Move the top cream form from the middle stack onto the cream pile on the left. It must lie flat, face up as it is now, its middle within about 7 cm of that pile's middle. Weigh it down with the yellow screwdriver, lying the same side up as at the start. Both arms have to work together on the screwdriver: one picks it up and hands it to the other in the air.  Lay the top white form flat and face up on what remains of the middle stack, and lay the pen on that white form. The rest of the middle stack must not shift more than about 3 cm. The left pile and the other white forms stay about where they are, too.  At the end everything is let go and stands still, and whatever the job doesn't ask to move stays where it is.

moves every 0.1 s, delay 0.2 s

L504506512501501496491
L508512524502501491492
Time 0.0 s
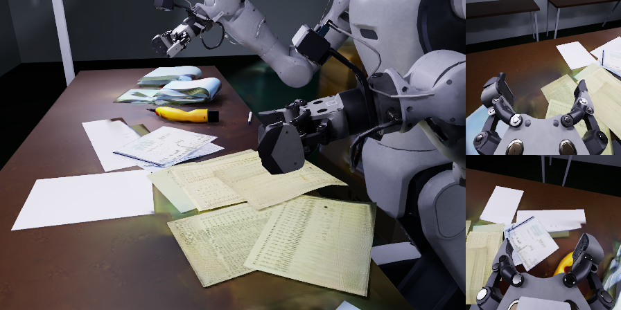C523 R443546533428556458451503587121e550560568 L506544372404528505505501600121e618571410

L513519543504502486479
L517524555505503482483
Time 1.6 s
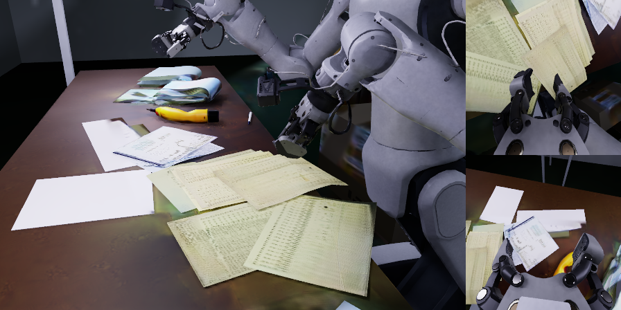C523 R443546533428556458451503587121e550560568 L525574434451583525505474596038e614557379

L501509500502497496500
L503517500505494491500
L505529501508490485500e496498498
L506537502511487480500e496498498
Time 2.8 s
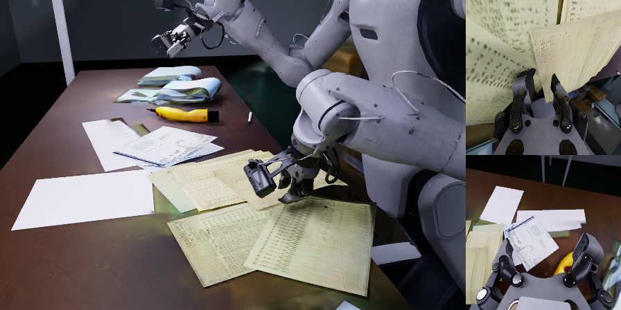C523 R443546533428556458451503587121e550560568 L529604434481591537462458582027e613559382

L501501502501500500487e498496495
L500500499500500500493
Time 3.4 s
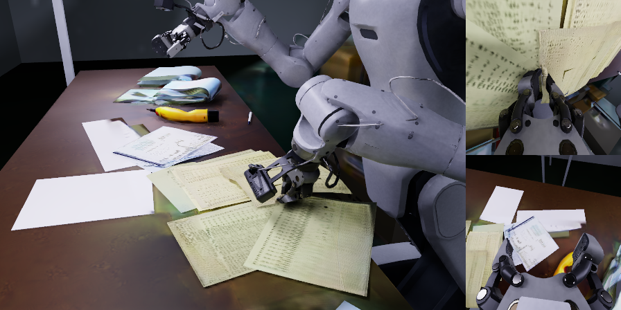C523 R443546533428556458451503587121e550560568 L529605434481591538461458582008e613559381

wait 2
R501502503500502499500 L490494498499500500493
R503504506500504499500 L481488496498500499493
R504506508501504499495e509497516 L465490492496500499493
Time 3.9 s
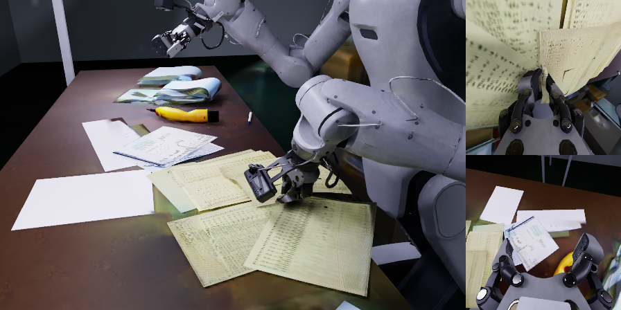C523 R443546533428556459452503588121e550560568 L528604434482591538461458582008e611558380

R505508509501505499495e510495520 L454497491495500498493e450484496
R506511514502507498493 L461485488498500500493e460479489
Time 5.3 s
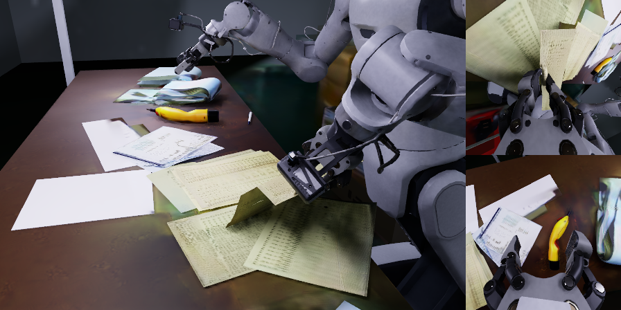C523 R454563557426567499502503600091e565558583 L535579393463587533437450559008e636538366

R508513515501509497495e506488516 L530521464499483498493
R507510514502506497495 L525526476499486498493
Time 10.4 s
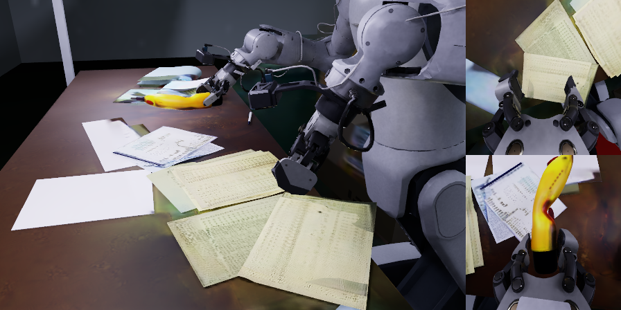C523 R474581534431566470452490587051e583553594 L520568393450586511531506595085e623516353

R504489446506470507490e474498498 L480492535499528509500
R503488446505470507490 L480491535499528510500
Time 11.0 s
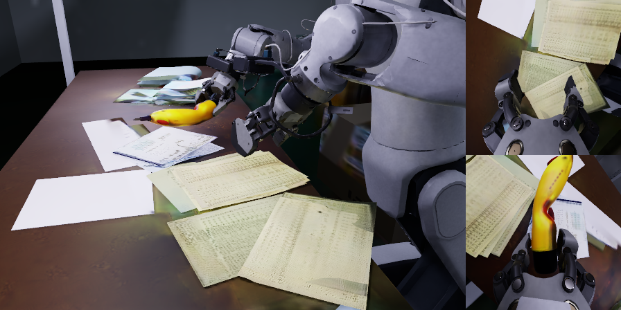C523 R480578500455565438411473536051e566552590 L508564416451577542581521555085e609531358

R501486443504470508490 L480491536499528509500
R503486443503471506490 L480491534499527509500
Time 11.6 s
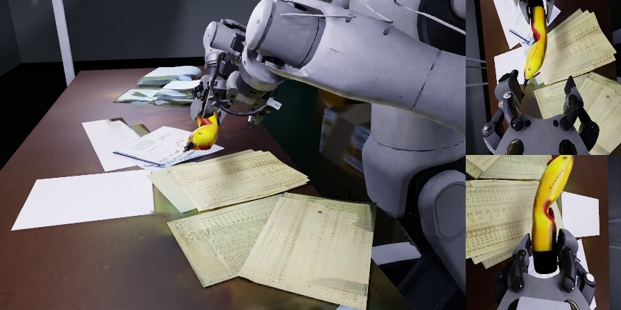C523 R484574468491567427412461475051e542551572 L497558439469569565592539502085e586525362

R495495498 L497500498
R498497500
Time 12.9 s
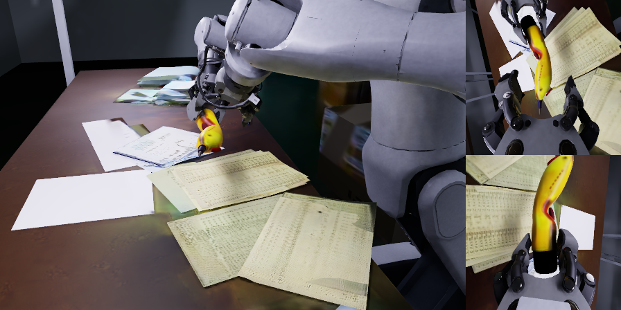C523 R483573464495568427415459467051e536546570 L494559440471571565591542494085e581517362

L488533530e477504518
L491529526e480499515
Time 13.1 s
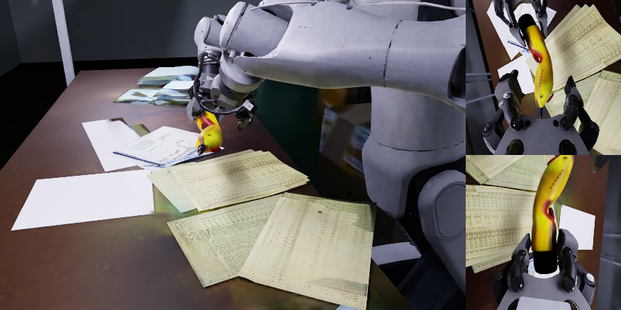C523 R483573464495568427415459467051e536546570 L491565446472571564590542493085e577519365

L494523518
L496510510500501500460
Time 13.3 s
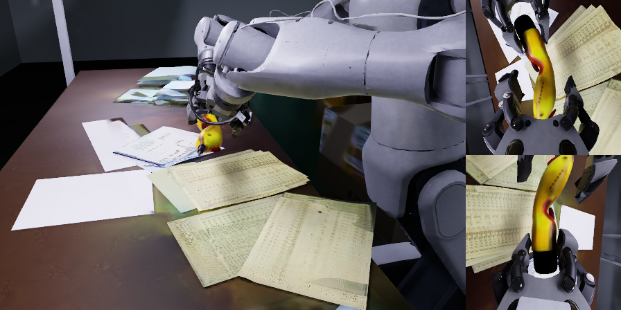C523 R483573464495568427415459467051e536546570 L489571452473571565591541493085e573520368

L500504504500501500460
L500501499500500500460
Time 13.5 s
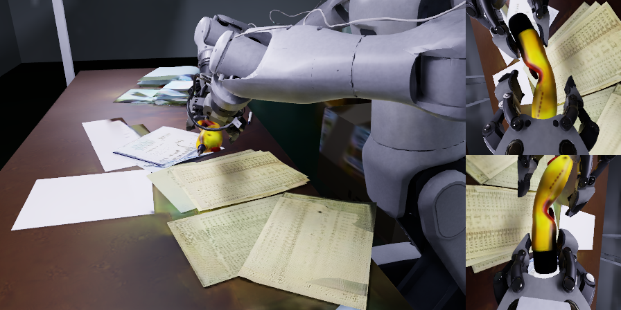C523 R483573464495568427415459467051e536546570 L488574454473571565591541492072e571520369

L500500500500500500460
L500500500500500500460
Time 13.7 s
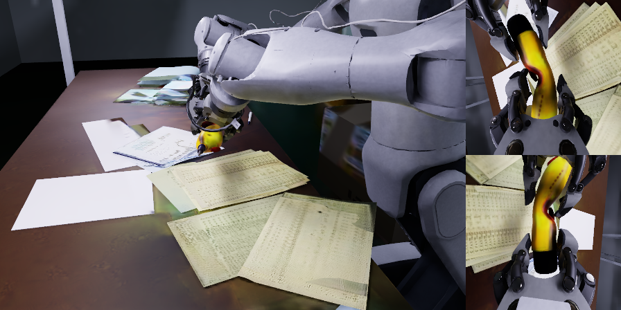C523 R483572464494568427415459468051e536546570 L488574454473571565591541492048e571520370

L500500500500500500460
L500500500500500500460
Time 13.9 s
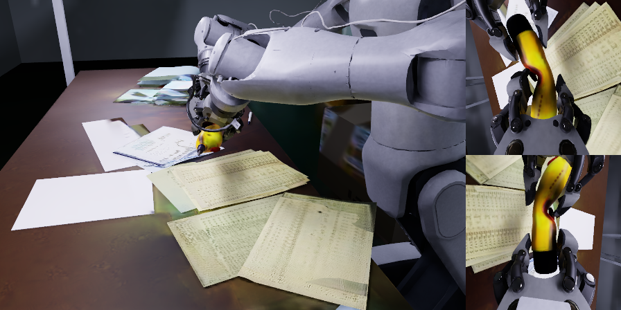C523 R483572464494568427415459468051e536546570 L488574454473571565591541492048e571520370

hold
hold
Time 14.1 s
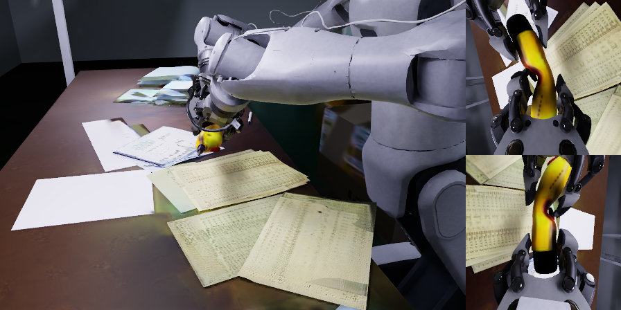C523 R483572464494568427415459468051e536546570 L488574454473571565591541492048e571520370

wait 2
R500500500500500500534
R500500500500500500534
R500501500500500500528
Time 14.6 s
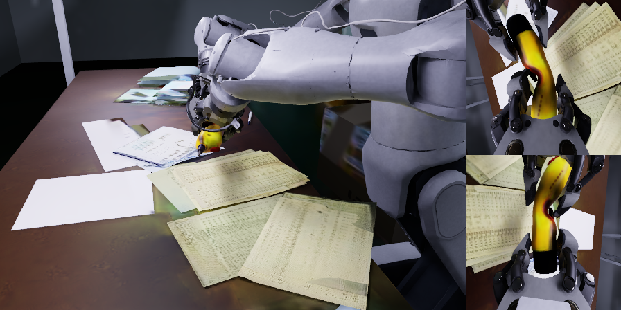C523 R483572464495568427415459468055e536546570 L488574454473571565591541492048e571520370

R500502500501500500509 L499499501500500500460
L499499501500500500460
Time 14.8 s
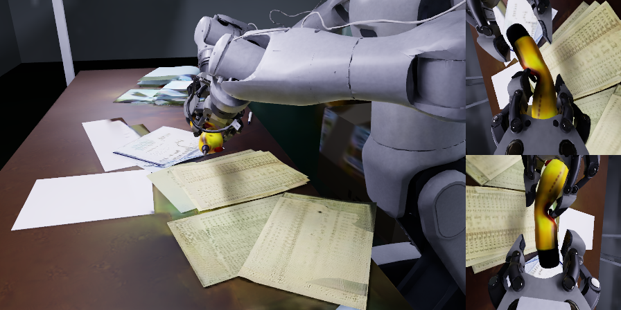C523 R483572464495568427415458468082e536546570 L488574454474572565591541492045e571520370

L500499501500500500460
hold
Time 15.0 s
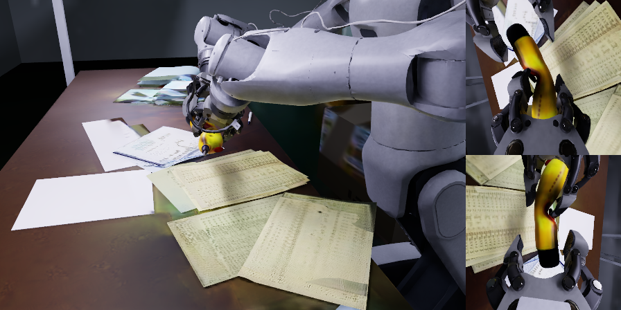C523 R483572464494568427415458468083e536546570 L488575454474572564591541492045e571520370

hold
R501492509
R502483518
R495478534502508497494 L502499488
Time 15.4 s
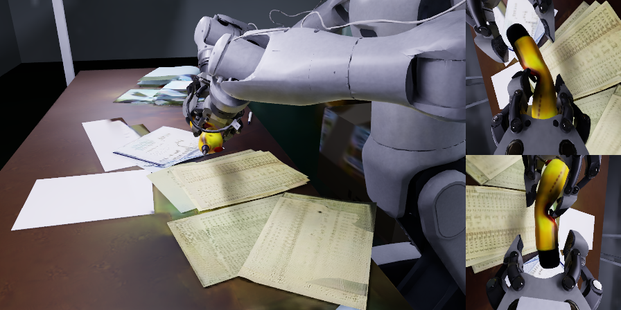C523 R484571465496568427415459467083e536545571 L488574454473572564591541492045e571520370

R490479544504516493494e503464537 L504499475501499500490e512486486
R483492540506522490486e501467528 L511501458503487499490e533486472
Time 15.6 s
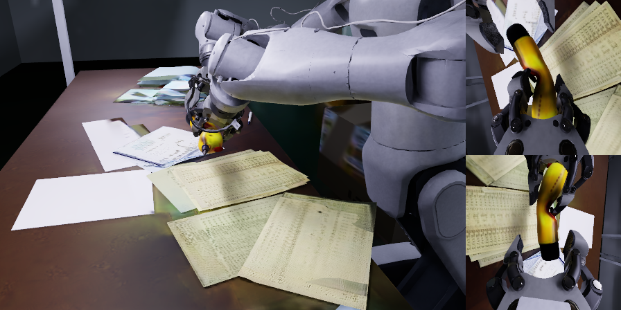C523 R484567470495569428412462471081e537541576 L489574453474572565591541491045e572519369

R479506534509526488489 L520504450505477497490
R481513525508527486483 L529509457506472495490
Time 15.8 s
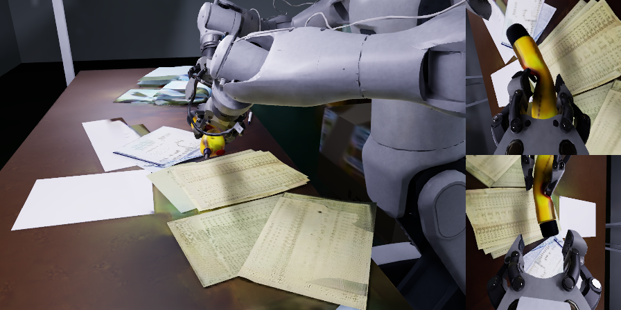C523 R480564479488572432406470485074e537536581 L490573445468570564591541500045e578517364

R481513522507527485488 L530509466507470495490
R482514520506526485483 L532507472508470496490
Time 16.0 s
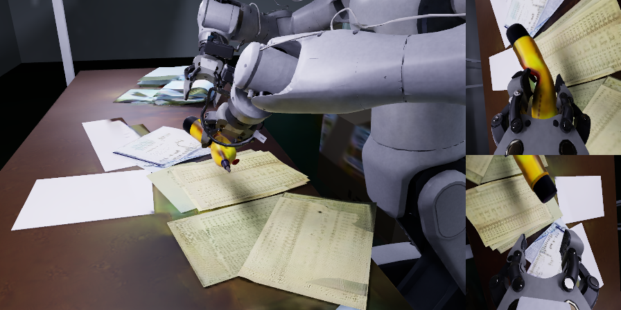C523 R476567484483578440402481503064e536533582 L495575435457568559590538522045e589516358

R482513518506526486489 L531509470508470495490
R486510514505521489488 L532509471508470495490
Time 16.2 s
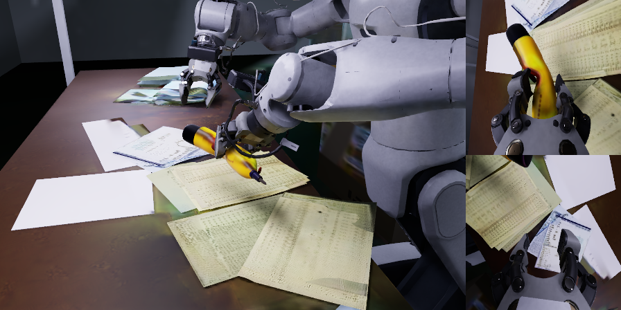C523 R472571489480583448403491523054e535533581 L500576429445565552583534545045e599514354

R490507509504515492493 L531509470508470495490
R495503504502507496500 L533510472508471495490
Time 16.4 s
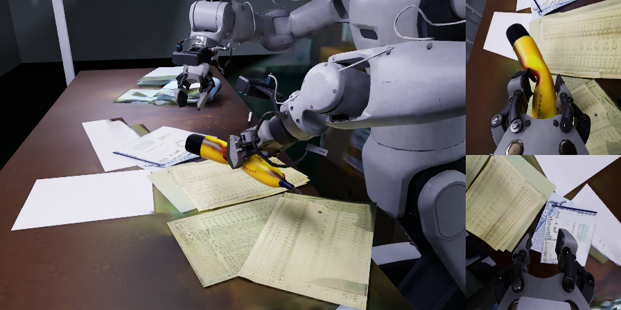C523 R469573493479587455408498539046e533533579 L505577422435564542570529565045e608512352

R498500500e497490502 L532510472508470495490
Re497488504 L532510473508470495490
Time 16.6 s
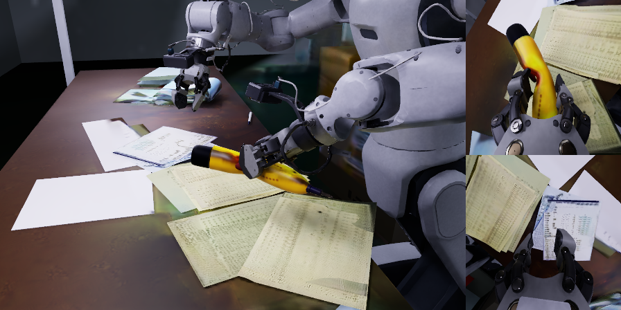C523 R468574494480588458410501545042e532532578 L511578416429563530554522581045e616509352

R498500504 L532510473508470495490
R499500502 L531511473508470495490
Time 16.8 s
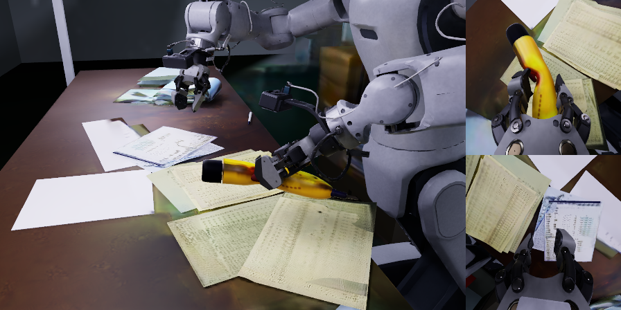C523 R468574493480588457410501544042e532531578 L518580409425564517534515593045e620507352

L531512473508470495490
L526522477507476496490
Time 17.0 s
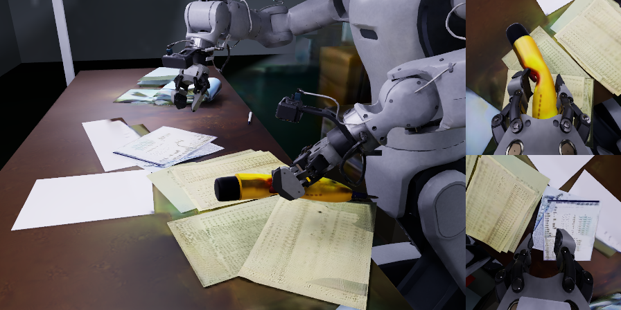C523 R468574493480588458410501544042e532530578 L524582403425566503511508599045e623505352

Re498490503 L522532482505481496490
Re498489504 L513538490502489497490
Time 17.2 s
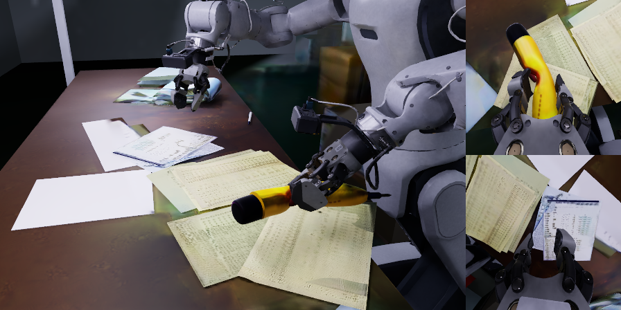C523 R468574494480588458410501544042e532530579 L529585398426567493492502600045e624506352

R499499502 L505539499
L502530500e498521503
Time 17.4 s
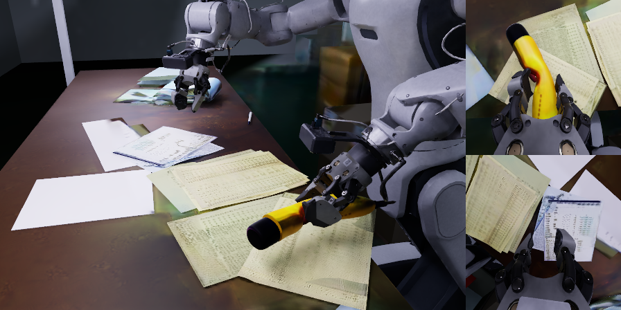C523 R468574494480588458410501544042e531528579 L532592395429569487483501599045e623509352

L503521499e502515503
L502510500500500500536
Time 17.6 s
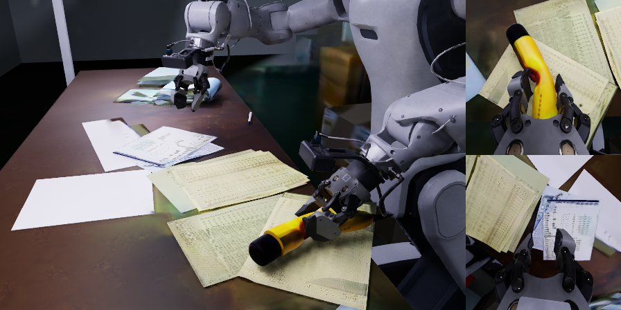C523 R467574494480588458410501544042e531528579 L532599395429569487483501599045e621513352

L503507500500500499536
L503505500500500499529
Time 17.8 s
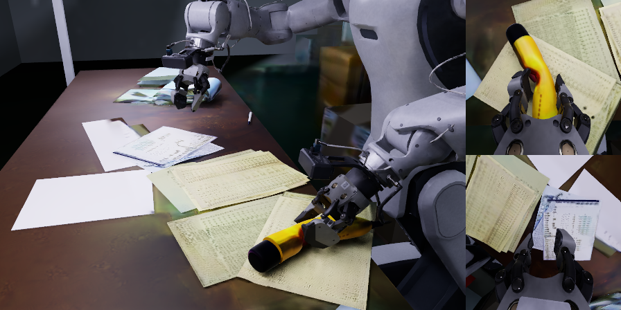C523 R468574494480588458410501544042e531528579 L532600395428568487483501599050e622515353

L503503500500500499510
L503503499
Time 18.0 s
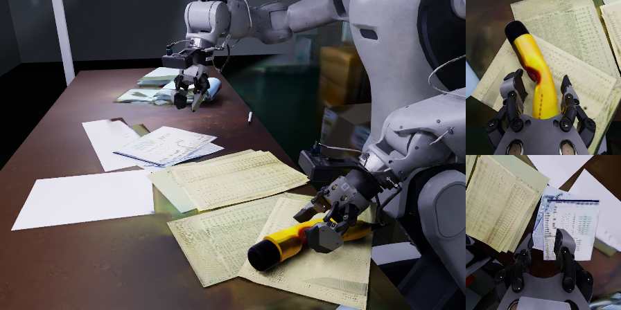C523 R468574494480588458410501544042e531528579 L532600395428568487483501599078e622515353

L503503499
L502502499
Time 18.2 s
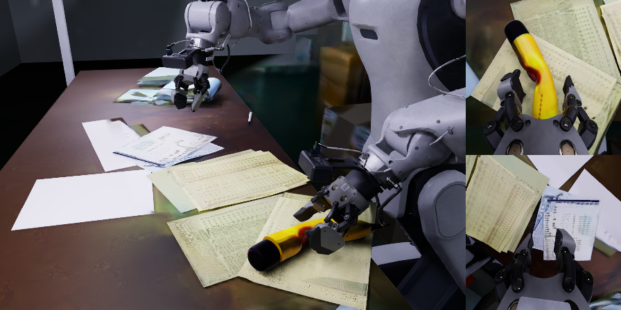C523 R468574494480588458410501544042e531527579 L532600396428569487483501599079e622515353

L501502499
hold
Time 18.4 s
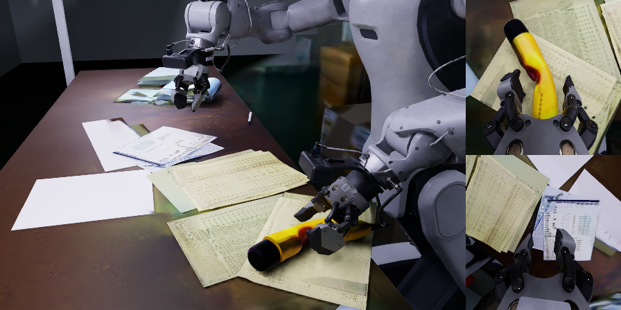C523 R468574494480588458410501544042e531527579 L532601396429569487483501599079e622515353

hold
hold
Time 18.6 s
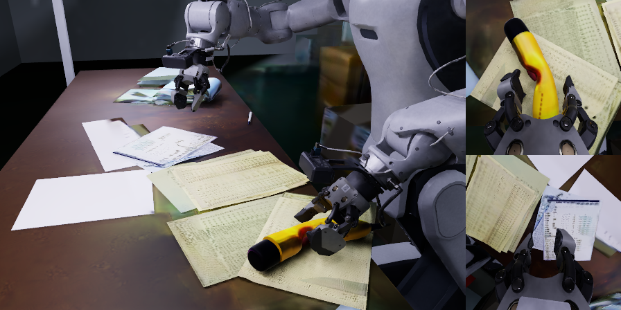C523 R468574494480588458410501544042e531527579 L532601395429569487483501598079e622515353

hold
R501512504506501496500 L500489500
R503525508512501493500 L500479500
R505542510520501489500 L496461497500500499500
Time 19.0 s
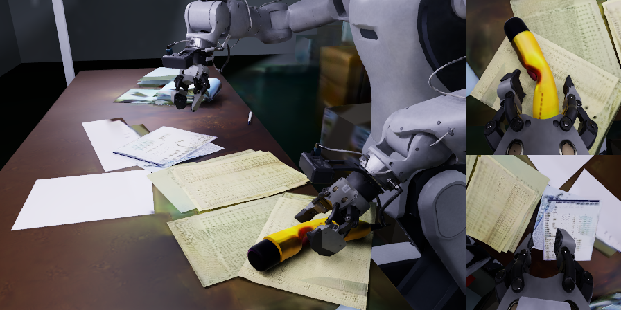C523 R468576495482590461411501545042e530528578 L533601395430570487483501599079e622514353

R507554513526501486500 L495450494501500497500
R506551508522500488500e480496459 L491443488501500495500
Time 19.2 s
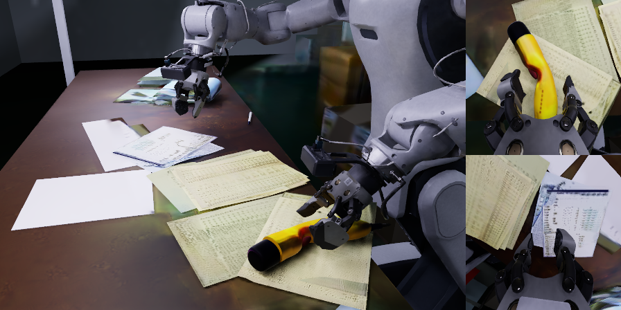C523 R469584498488596475411501546042e528528572 L534595395432572488483501599079e624509352

R505544505516500491500e485495465 L490443484501500492500
R500530505509500496500 L488452484500500494500
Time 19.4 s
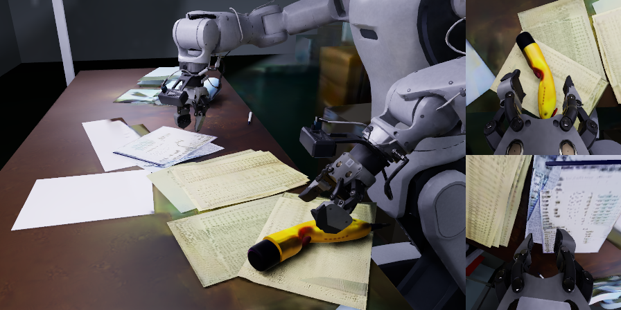C523 R471595500497600491412502547042e524528565 L534585393436576489483500599079e627502352

R500521500503500498500 L489462487499500497500
R500511500501500499460 L495481495
